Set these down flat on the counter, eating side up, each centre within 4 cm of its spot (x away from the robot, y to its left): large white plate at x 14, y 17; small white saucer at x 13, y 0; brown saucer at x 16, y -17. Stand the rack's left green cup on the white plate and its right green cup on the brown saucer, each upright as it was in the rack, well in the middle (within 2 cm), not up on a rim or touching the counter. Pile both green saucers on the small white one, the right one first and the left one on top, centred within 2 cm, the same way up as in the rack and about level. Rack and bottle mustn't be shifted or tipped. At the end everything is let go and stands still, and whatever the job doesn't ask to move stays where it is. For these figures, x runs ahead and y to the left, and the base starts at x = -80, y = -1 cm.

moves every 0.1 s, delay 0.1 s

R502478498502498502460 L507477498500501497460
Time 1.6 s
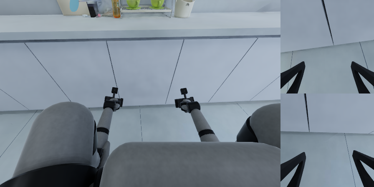C546 R584656383515566573597478500089e572602266 L444657385488567573598519498089e454601269

R502460494503496504460 L512456494499501495460
R506447494504496505460 L515442494500502494460
R506450492503496505474 L513446493499502494474
R503452492502495505491 L512449491498502494491
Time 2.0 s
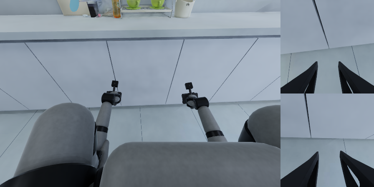C546 R586638383510562578598482502036e577602262 L450638384494568573599512496036e453602267

R502456490502494505500 L514448492498502493500
R503454491502495505500 L515444494499502493500
R503451492503495505500 L515440496500502493500
R501451493503495506500 L518440497501502492500
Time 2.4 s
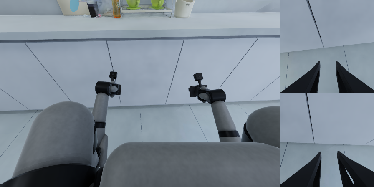C546 R588617380501559581599488508030e583600260 L455618380502571571600504494030e453600270

R502451493503495506500 L517441496500501493500
R502451493503494505500 L518441496500502493500
R502447495504494505500 L516440498503503493500
R499469497502496503500e504470493 L506461497499500496500e498467504
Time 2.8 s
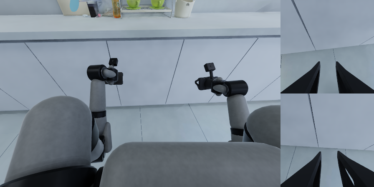C546 R591597377492554584599494513030e587596260 L464595378512569571599493490030e456596278

R499468496501497503500e503463491 L505461497500501497500e502464499
R498476496500497503500e500463489 L505472496496499498500e506464496
R504465495501497503500e500462490 L509462496500501496500e506463496
R500477496501498503500e497464488 L506473496497500496500e508464495
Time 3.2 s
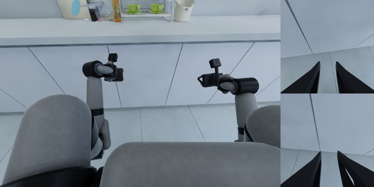C547 R595593373487551585599497517030e593596256 L470590375517567573599489487030e458596277

R501487498e495465486 L503482496494498498500e508464495
R499477496500497503500e497463488 L506472496497500497500e507463495
R501482494499498503500e496464488 L506476495494499497500e507464495
R503465495501497503500e499461491 L511463496499502496500e507462496
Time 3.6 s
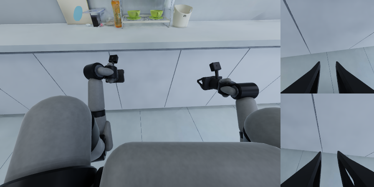C546 R595598373484549585598499519030e593598254 L471593374519566572598485488030e460599276

R499474497501497503500e497463490 L507472496497500497500e508463495
R500486498e495464488 L505481496494498499500e509464494
R499478495500498503500e496463489 L507473495497500496500e508464494
R500482494499498502500e495463489 L508476495496500497500e507463494
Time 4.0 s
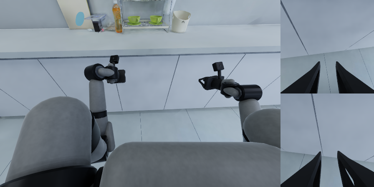C546 R597598375480546587598501522030e595598254 L475594376522566572598482487030e463600278

R500487497e495464489 L505483496494499499500e507463495
R500474497501497502500e496462491 L507472496497500497500e507463495
R501481495499498503500e495463491 L508475495495500497500e507463495
R503465495501497504500e498461493 L510463496499502495500e507462496
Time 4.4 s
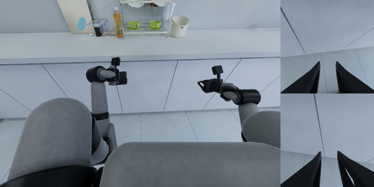C546 R597600372478544587597502523030e593598249 L476595374524566571597479486030e463600276

R500475496501498503500e496462492 L508472496497500497500e507462495
R500486497e494463491 L505482496494499499500e508463494
R499478495500498503500e495463492 L507473495497500497500e507463494
R501483494498498503500e495463492 L507475495495500497500e507462494
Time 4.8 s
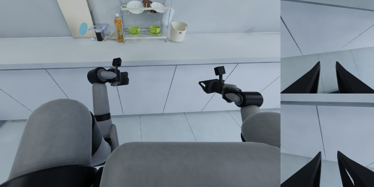C546 R597600374474541587596505527030e594597249 L479595374527565571596475486030e466600276

R503464495501497503500e497460494 L510462496499501495500e507462496
R500473497501497502500e496462494 L508472496497500497500e507462495
R500485498e494463492 L505482496494500499500e506462494
R500476496501497503500e495462493 L509472495497501497500e506462495
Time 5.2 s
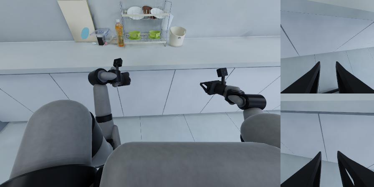C546 R598599370471538588596506529030e594596245 L481593371531564571594471485030e468600273

R501482494499498503500e494463492 L507476495494500497500e507462494
R503465492502497504500e496461492 L511463495499501495500e508461495
R499475494501497504500e494462492 L509471495494500497500e507462495
R502464492502496505500e496461493 L512461495499502495500e507461496
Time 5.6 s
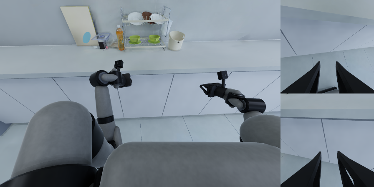C546 R599604371468535588595509531030e593599245 L483597373534563570593467484030e470603275

R499478493500496504500e494463493 L509472495497501497500e505461495
R500488495e492464493 L505482495493500499500e505462494
R501478491501496504500e493463491 L509472495496501497500e506461495
R499481490501496504500e493463491 L507475495494500497500e506461495
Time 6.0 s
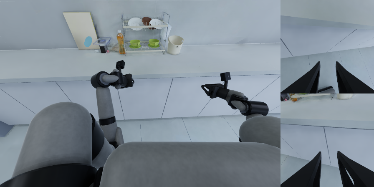C546 R598606368462532587592512536030e592600242 L485599370537562569592464484030e470605272

R504465488503496505500e494462490 L511462496499501495500e508461496
R499478491501496505500e493463493 L509472495496501497500e506461495
R500488494e492464494 L506482496493500499500e504461495
R499478489501496505500e493463493 L510471495494502497500e505460496
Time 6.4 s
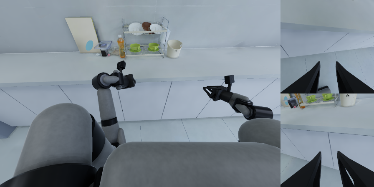C546 R602604367457527586590514541030e595598241 L490597370540560569590460483030e476603273

R501460481503493508500e494461489 L517454496501504493500e506459499
R504465487503496505500e494461493 L514461496497503495500e506459498
R501466487503495506500e496470495 L516462499500506494500e500467503
R500457482503492508500e498478495 L521460500503510491500e496475507
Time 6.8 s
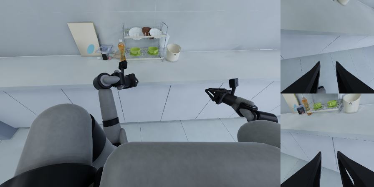C546 R602604361450520584586518547030e593599237 L494595369547556568586454479030e475604273

R505446479505492510500 L522458502509513490500
R503449479505491510500 L521462503512513490500
R501451479505490510500 L518467500511513492500e474494502
R502451479505491509500 L519464497511514492500
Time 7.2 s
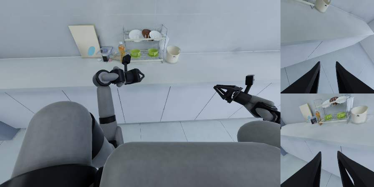C545 R607593355440507580579525557030e595602238 L506588372566540563573446458030e472606278

R502449480505491508500 L520455495512515491500
R501448480506490509500 L520452493511515492500
R500469488503494505500 L511469496507509496500
R500490497 L502488500503502499500e486494502
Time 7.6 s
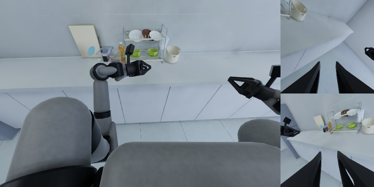C545 R608573347431495573569527567030e597600239 L515571369581523553556446437030e465603281

R498502500 L498501500e489498497
R498502499 L497505501
R498502499 L499503500
R498502499 L499503500
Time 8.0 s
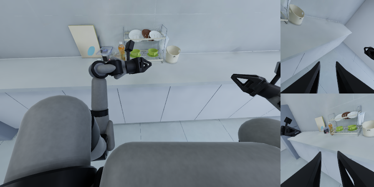C545 R608571347431494572569526568030e598599240 L514569369582521554556448436030e463602282

L499502500
L499502500
hold
hold
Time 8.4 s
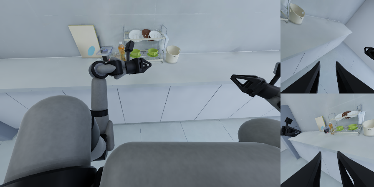C545 R608572347431494572568527568030e598600240 L514570369582522554556448436030e462602282

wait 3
B505499500
B510498500
B514497500
B518497501
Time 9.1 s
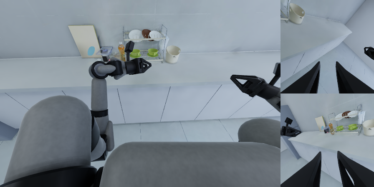C545 R608572347431494572568527568030e598600240 L514570370582522553556447436030e462602282

B519496501
B519496501
B519496501
B519496501
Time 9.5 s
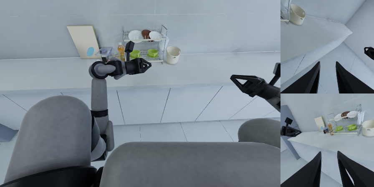C547 R606569340430494572568527568030e596597233 L513567363582522554556447436030e461600275

B519496501
B519496501
B520496501
B520496501
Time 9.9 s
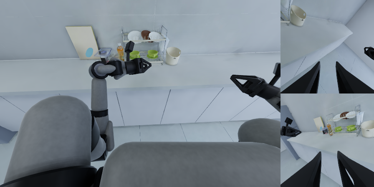C545 R607567345430494571568527568030e597595238 L513565367581522554556447436030e461598279

B520496501
B519496501
B519496501
B519496501
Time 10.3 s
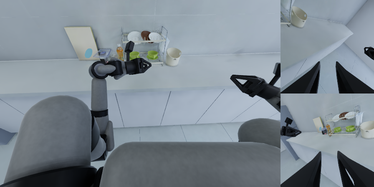C544 R605567348430494571568527568030e596595241 L511565370581522554556447436030e460597282

B519496501
B519496501
B519496501
B519496501
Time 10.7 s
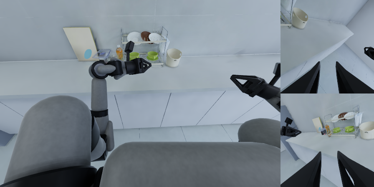C545 R605567344431494572568527568030e594595238 L511565367582522553556447436030e459597280

B520496501
B520496501
B520496501
B520496501
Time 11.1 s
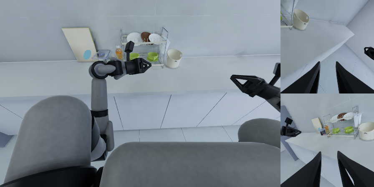C547 R607571344429494570567527569030e600599237 L513569364580522555557447437030e463602275

B519496501
B519496501
B519496501
B519496501
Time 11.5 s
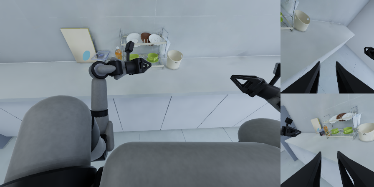C546 R607570344431494572568527568030e596598237 L513568367582522553556447436030e461601279

B519496502
B519496502
B519496501
B520496501
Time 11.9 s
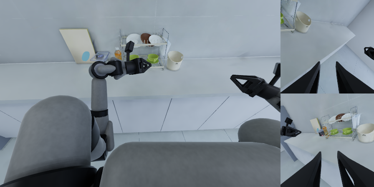C546 R605565343431494572569527567030e594593236 L511563367582522553555447436030e459596279

B520496501
B520496501
B519496501
B519496501
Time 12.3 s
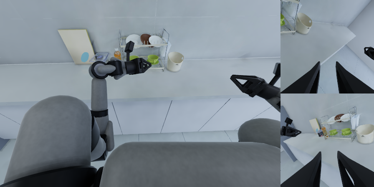C546 R605568344431494572568527568030e595596237 L511566366582522554556447436030e459599279

B519496501
B519496501
B519496502
B519496502
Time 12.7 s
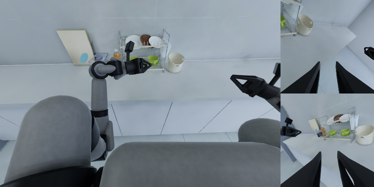C547 R605570344431494572568527568030e595597237 L511568367582522553556447436030e459600279

B520496501
B520496501
B520496501
B520496501
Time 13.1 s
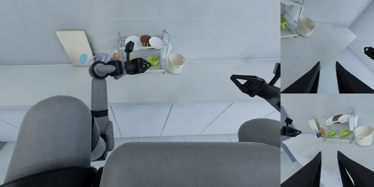C546 R606569346431494572568527568030e596597239 L512567369582522554556447436030e461599281

B519496501
B519496501
B519496501
B519496501
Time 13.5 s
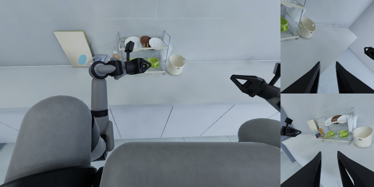C546 R604568343430494571567527569030e595595236 L510566364581522555557447437030e459598276

B519496501
B519496502
B519496502
B520496501
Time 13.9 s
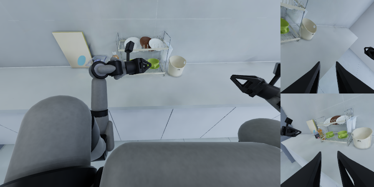C546 R607569349430494571567527569030e598597242 L513567371581522554557447437030e462600282

B520496501
B520496501
B519496501
B519496501
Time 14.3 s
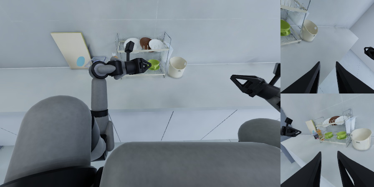C546 R606568344431494572568527568030e595596237 L512566367582522553556447436030e460599280

B519496501
B519496501
B519496501
B519496502
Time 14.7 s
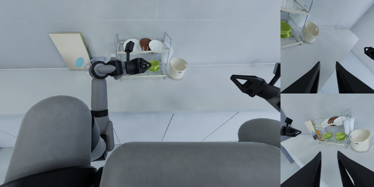C546 R603573346430494571568527568030e594601239 L510571368581522554556447436030e458603280

B520496502
B520496501
B520496501
B519496501
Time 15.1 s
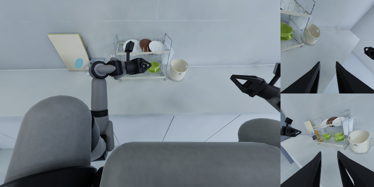C546 R605571344430494571567527569030e596599237 L511569365581522555557447437030e460602277

B519496501
B519496501
B519496501
B519496501
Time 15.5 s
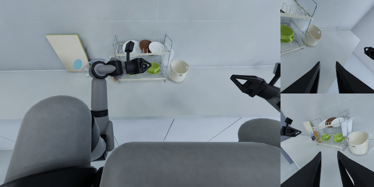C546 R604570345430494571567527569030e596597238 L511568367581522555557447437030e460600278

B519496502
B519496502
B520496501
B520496501
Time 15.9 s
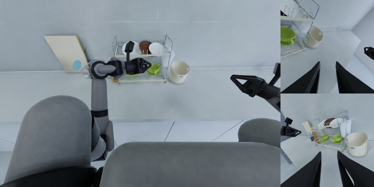C546 R607570343431494572568527568030e597598236 L514568366582522553556447436030e462600278

B520496501
B519496501
B519496501
B519496501
